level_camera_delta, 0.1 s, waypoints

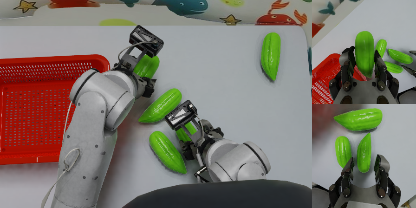R 92 965 148, -28 87 40, 81 0 58, 61. L -34 891 284, 26 85 46, 83 5 -56, 51. Camera 1026, 0 97 23, 100 0 0

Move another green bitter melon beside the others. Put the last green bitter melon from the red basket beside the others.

R511470514497509504501 L513527502497517499459
